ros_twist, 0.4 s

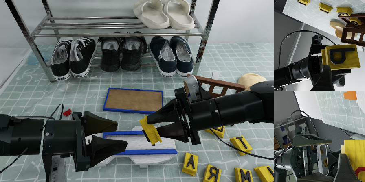R 206 -8 203, 0 92 -39, -27 -38 -88, 35. L 172 79 216, 22 -89 -40, 88 36 -31, 58. Camera 2 35 527, 69 0 -72, -1 -100 0

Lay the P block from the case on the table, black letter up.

right_twist: {linear: {x: -0.010, y: 0.029, z: 0.001}, angular: {x: 0.10, y: 0.02, z: 0.04}}
right_gripper: {position: 0.000}
left_twist: {linear: {x: -0.006, y: 0.005, z: -0.004}, angular: {x: -0.05, y: 0.07, z: 0.07}}
left_gripper: {position: 0.058}
